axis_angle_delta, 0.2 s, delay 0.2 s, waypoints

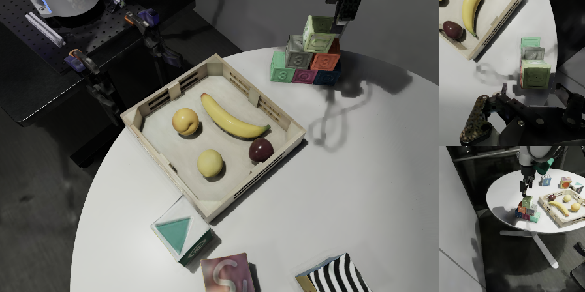R 611 247 189, 4 -2 -100, -59 81 -4, 87. Camera 764 -264 571, -30 34 -89, 75 66 0

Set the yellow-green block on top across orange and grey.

position: -1.6 -4.3 3.1; rotation: 0.44 0.82 0.36 2.3; gripper: 8.7
